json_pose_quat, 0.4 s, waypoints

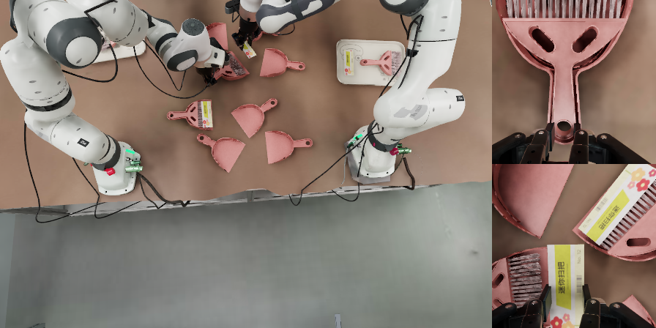R 451 -34 68, -6 12 -99, 48 -87 -13, 39. L 320 140 17, 0 0 -100, -85 -53 0, 24. Camera -315 8 1161, 22 -1 -98, -7 -100 -1
{"right": {"position": [0.451, -0.034, 0.068], "rotation": [0.066, -0.966, -0.251, 0.013], "gripper": 0.039}, "left": {"position": [0.320, 0.140, 0.017], "rotation": [0.001, -0.875, 0.485, 0.000], "gripper": 0.024}}

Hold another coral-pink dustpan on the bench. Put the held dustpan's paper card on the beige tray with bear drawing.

{"right": {"position": [0.469, -0.189, 0.080], "rotation": [0.032, -0.991, -0.127, 0.018], "gripper": 0.000}, "left": {"position": [0.320, 0.141, 0.016], "rotation": [0.001, -0.875, 0.484, 0.001], "gripper": 0.000}}
